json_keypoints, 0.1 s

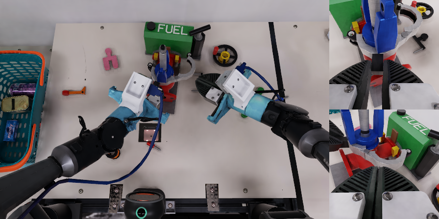R 358 -112 124, 57 70 -44, 80 -59 10, 0. L 346 21 102, 70 -38 -60, -47 -88 1, 16. Camera 106 -15 709, 28 1 -96, 0 -100 -1
{"right": {"points": [289.9, -195.8, 176.3, 350.2, -106.3, 123.0, 366.2, -118.1, 125.0]}, "left": {"points": [261.6, 66.6, 173.9, 337.5, 5.2, 101.8, 354.4, 36.9, 101.6]}}

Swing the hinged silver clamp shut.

{"right": {"points": [289.4, -190.5, 166.2, 339.8, -95.8, 111.6, 356.7, -106.4, 112.6]}, "left": {"points": [261.6, 66.6, 173.9, 341.2, 12.2, 101.7, 350.6, 29.9, 101.6]}}
